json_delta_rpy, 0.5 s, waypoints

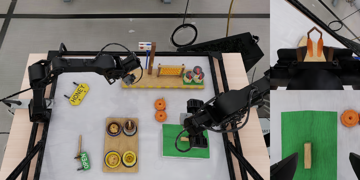R -103 -208 202, 2 26 -97, 100 -5 0, 67. L 226 49 123, 60 -18 -78, 38 -79 48, 40. Camera -314 8 1000, 43 -1 -90, 0 -100 1

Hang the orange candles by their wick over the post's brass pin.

{"right": {"position": {"x": 0.0, "y": -0.1, "z": -0.2}, "rotation": {"roll": -0.1, "pitch": -0.1, "yaw": 0.0}, "grip": 0.86}, "left": {"position": {"x": -37.1, "y": -86.9, "z": 17.2}, "rotation": {"roll": 24.0, "pitch": -14.4, "yaw": -25.8}, "grip": 0.36}}
